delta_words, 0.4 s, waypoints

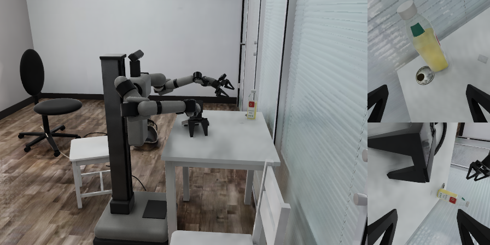R 84 572 1715, 23 51 83, 2 -85 52, 69. L 320 570 2167, 85 42 -33, -49 39 -78, 90. Base. Camera 740, 0 34 94, 100 0 0

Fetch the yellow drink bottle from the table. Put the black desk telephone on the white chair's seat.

R right 13 down 18 away 17 tipaway 5 ccw 6 tipleft 3 open 2 L right 32 up 5 near 11 tipnear 11 ccw 6 tipleft 5 close 1 B500500500
